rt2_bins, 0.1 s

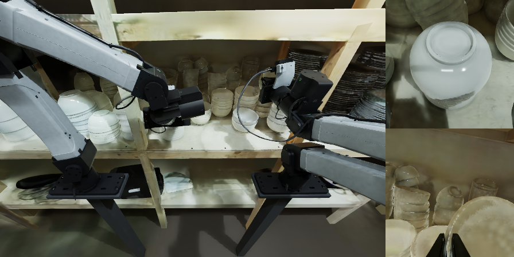R 276 -274 240, 98 14 12, 12 -97 19, 7. L 185 77 135, 79 7 -61, 11 -99 2, 98. Camera -256 -4 427, 79 -1 -61, -1 -100 1

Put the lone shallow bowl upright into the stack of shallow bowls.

0 128 128 128 128 128 128 255 131 128 127 128 128 129 0
